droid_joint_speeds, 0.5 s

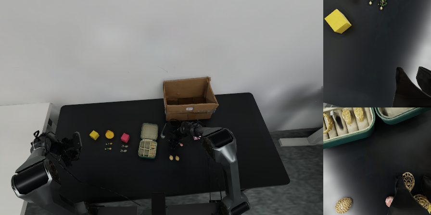R joints 21 126 -69 32 23 -72, 381 -97 14, 17 29 -94, 91 -42 3, 31. L joints 31 100 -53 -17 52 110, 270 389 117, 7 -20 -98, -94 -34 1, 22. Camera -80 -5 1050, 55 -4 -83, -5 -100 1

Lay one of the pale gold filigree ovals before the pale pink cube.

[0.00, -0.01, 0.01, 0.01, -0.02, 0.00, 0.79, 0.00, 0.00, 0.00, 0.00, 0.00, 0.00, 0.78]
